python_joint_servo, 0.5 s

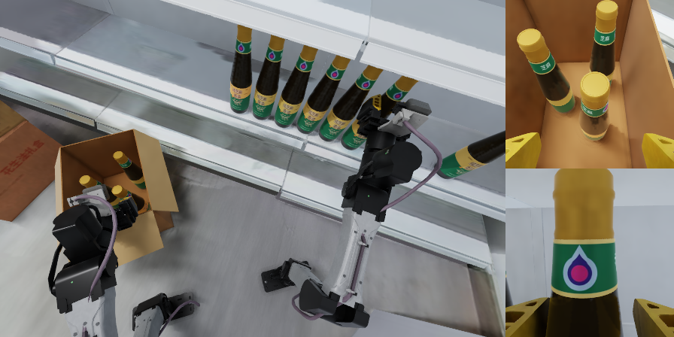R joints -34 74 90 2 -2 0, 334 -447 584, 81 -50 31, -53 -85 0, 54. L joints 10 59 65 -43 0 0, 309 286 302, 79 15 -59, 18 -98 0, 67. Camera 65 -6 905, 43 -20 -88, -23 -97 11
right.servo_j([-0.586, 1.298, 1.571, 0.038, -0.028, 0.004])
right.gripper.move(0.054)
left.servo_j([0.177, 1.027, 1.133, -0.745, 0.008, 0.002])
left.gripper.move(0.067)

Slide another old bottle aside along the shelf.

right.servo_j([-0.588, 1.308, 1.593, 0.047, -0.038, 0.008])
right.gripper.move(0.055)
left.gripper.move(0.066)
